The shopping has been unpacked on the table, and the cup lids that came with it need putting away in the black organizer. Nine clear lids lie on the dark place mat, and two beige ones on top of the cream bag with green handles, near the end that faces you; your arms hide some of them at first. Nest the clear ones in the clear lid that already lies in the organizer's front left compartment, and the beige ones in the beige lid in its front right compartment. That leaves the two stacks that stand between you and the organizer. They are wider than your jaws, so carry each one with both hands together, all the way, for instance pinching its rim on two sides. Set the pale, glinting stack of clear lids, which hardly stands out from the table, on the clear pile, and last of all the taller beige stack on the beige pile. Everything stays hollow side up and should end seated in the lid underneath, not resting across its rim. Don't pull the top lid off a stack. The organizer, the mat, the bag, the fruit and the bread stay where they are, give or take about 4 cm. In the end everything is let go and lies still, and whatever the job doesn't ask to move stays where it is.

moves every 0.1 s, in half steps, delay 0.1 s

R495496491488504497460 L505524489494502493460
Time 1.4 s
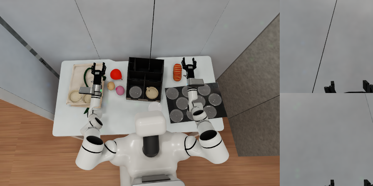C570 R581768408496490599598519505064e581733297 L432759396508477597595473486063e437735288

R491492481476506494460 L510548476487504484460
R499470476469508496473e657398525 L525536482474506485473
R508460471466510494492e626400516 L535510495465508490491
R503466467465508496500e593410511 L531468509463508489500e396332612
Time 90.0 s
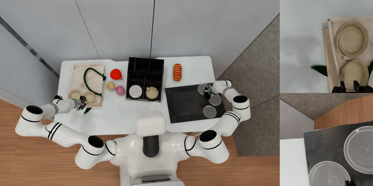C570 R617816359501598518498518402005e615697303 L407791338506594534515466593023e397666284

R501454498518500499500
R501434503525498498500
R493428501525498498497
R465442500516494498497
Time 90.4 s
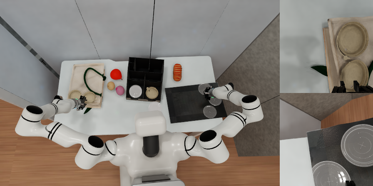C570 R615809357501596529495529404004e620688300 L407791338506594534515466593023e397666284

R445460501510494498497e509476489
R436474492505494498497e509500489
R442486478
R445488477
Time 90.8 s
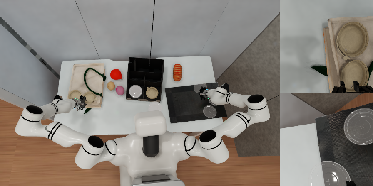C570 R603801356501593535497536407004e621682299 L407791338506594534515466593023e397666284

R437486480
R434486481
R431486484
R429486483
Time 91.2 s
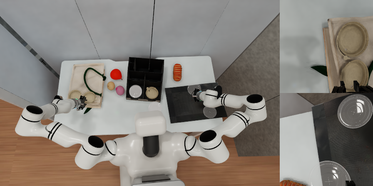C570 R591798352502594535497535406004e620683300 L407791338506594534515466593023e397666284

R429486483502498501497
R428484485
R427486482
R426484484
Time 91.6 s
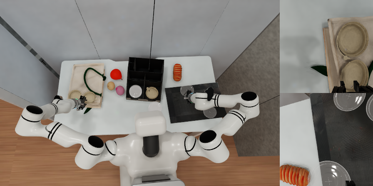C570 R577795348502593536497536407004e616687305 L407791338506594534515466593023e397666284

R426484484502498501497
R426484484
R425486481
R425488483
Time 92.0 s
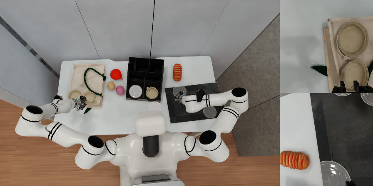C570 R563791345502593537497537407004e608691311 L407791338506594534515466593023e397666284

R424488485502498501497
R423490487
R422492489
R423494493
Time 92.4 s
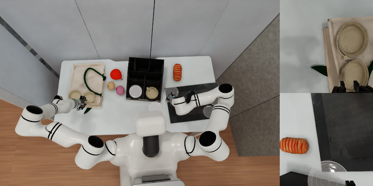C570 R549789343502593538497538408004e595695318 L407791338506594534515466593023e397666284

R424494496
R423498498
R424500500502498501497
R423500502
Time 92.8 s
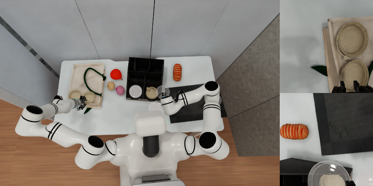C570 R534788343501592538497538408004e581698322 L407791338506594534515466593023e397666284

R425500503
R425500503
R426502501501498498497
R425502503e429514489
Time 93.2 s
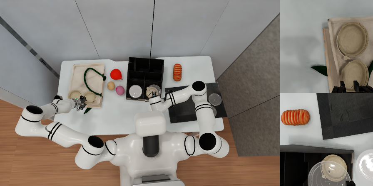C570 R520788344501592539497539408004e567699322 L407791338506594534515466593023e397666284

R426500501e430512486
R428502502
R430502501502500501497
R453502498
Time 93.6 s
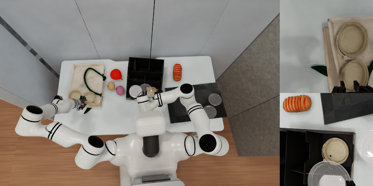C570 R505788346502592540497540408003e554701320 L407791338506594534515466593023e397666284

R462502497
R462500503
R459500500
R468500499e465482490
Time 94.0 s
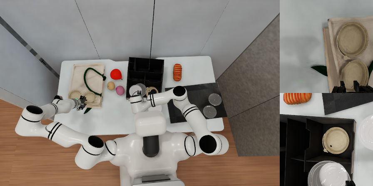C570 R497788346501592540497540409003e546700317 L407791338506594534515466593023e397666284

R474500500e471480492
R477498503
R482500501
R484500497
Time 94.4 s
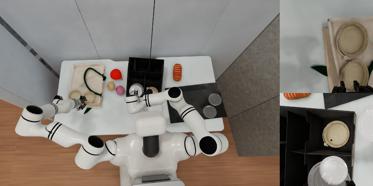C570 R492788347501592540497540409003e540698316 L407791338506594534515466593023e397666284

R483500499
R483500499e480484491
R487500499e483482495
R492496503
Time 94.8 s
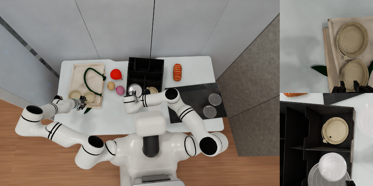C570 R489789346501592540498540408003e537697314 L407791338506594534515466593023e397666284

R499496506
R500498504
hold
hold
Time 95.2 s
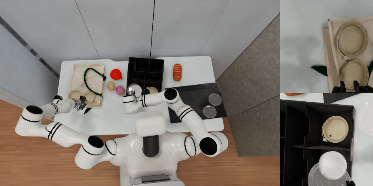C570 R488788346501592540498540408003e536696314 L407791338506594534515466593023e397666284

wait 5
R502520510499498502498
R505538519497496503498
R510554524492498503498
R508560523492498503498
